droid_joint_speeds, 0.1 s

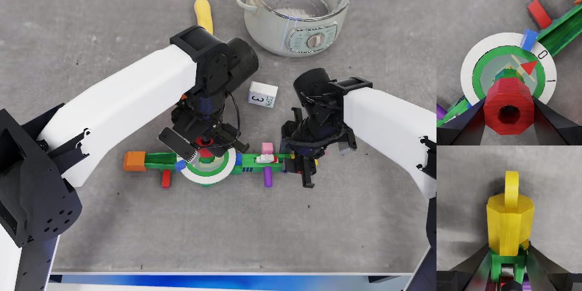R joints 20 108 73 -49 -15 108, 327 -137 25, -2 26 -96, -100 -4 1, 30. L joints -43 123 115 -80 -2 176, 322 21 108, 1 0 -100, 62 79 0, 40. Camera 4 -1 706, 46 0 -89, 3 -100 2

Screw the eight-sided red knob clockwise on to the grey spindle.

[0.00, 0.00, 0.00, 0.00, 0.00, 0.00, 1.00, -0.01, 0.01, 0.07, -0.05, -0.01, -0.01, 1.00]
